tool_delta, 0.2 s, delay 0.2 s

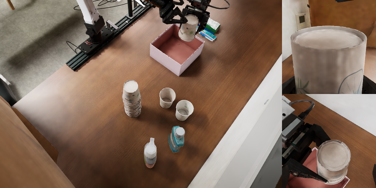R 152 537 616, 83 56 1, 3 -2 -100, 92. L 193 622 616, -45 2 -89, -89 -3 45, 66. Camera 871, 0 89 46, 100 0 0

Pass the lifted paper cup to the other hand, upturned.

R465490498479523509499 L500500500499500421494
